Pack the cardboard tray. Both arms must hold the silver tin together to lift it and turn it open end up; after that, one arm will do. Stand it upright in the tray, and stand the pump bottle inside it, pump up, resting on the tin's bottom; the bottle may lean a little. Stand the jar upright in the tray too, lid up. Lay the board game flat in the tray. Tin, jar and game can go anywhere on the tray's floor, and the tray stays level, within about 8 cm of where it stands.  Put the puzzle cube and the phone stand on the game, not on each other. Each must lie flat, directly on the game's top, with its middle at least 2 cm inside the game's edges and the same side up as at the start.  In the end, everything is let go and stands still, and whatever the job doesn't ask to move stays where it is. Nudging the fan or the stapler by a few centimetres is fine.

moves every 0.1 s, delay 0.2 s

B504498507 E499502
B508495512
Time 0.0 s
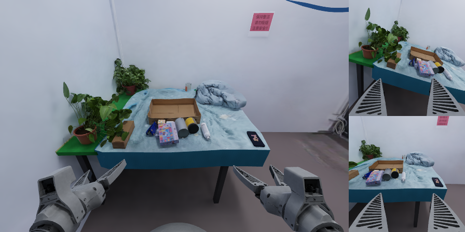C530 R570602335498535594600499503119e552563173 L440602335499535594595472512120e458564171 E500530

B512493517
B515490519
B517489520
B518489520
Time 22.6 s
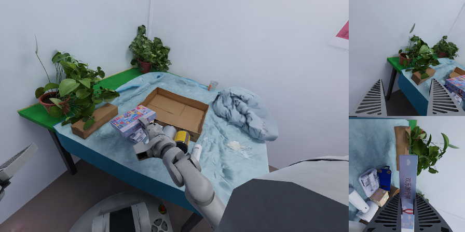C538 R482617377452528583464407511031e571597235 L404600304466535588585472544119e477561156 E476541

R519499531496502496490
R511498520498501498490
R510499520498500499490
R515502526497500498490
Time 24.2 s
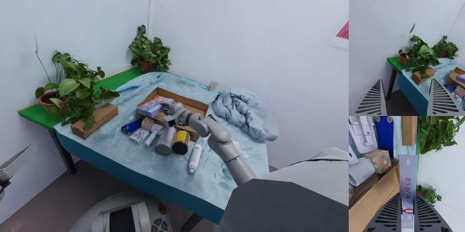C538 R505620418450538578462409519031e576597273 L404600304466535588585472544119e477561156 E476541

R517503537501495503490
R511501525501497502490
R509503524499496500490
R508509527498493499490
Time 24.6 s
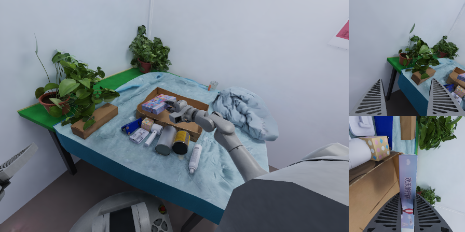C538 R510621429444534575465408516031e577593285 L404600304466535588585472544119e477561156 E476541

R514507536498493498490
R510500525499496499490
R507503519497495494490
R503517513494492489490
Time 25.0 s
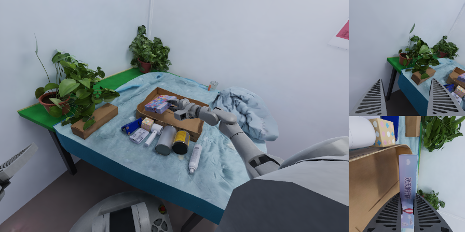C538 R514625439438538569462409516031e576587300 L404600304466535587585472544119e477561156 E476541

R506509513496495491490
R504504511499498496490
R501514504
R501517503499499498490
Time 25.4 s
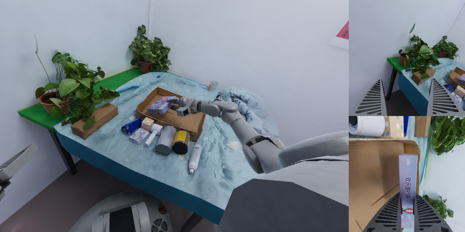C538 R514631442438549561452414518031e574580311 L404600304466535588585472544119e477561156 E476541

R500513502
R499509502
R499509501499499499490
R499508500
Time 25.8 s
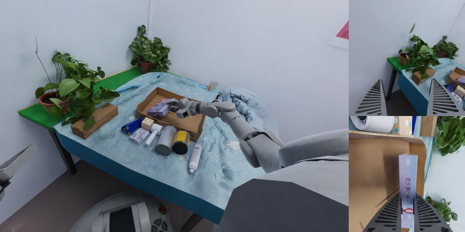C538 R515636443438550560450415519031e571578313 L404599304466535588585472544119e477561156 E476541

R500505501
R499506500
R499507500500500499490
R499506501500499498490
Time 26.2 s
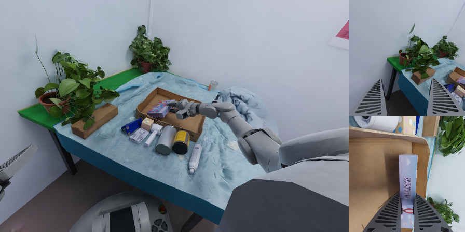C538 R515639443438551560449416519031e570577315 L404599304466535588585472544119e477561156 E476541

R500505501
hold
hold
hold
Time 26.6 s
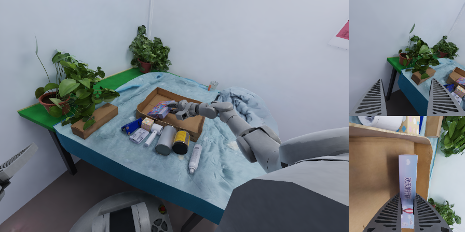C538 R515640443438552559448417519031e569577316 L404599304466535588585472544119e477561156 E476541

hold
hold
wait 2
R500501500500500500522
R500503500500500500522
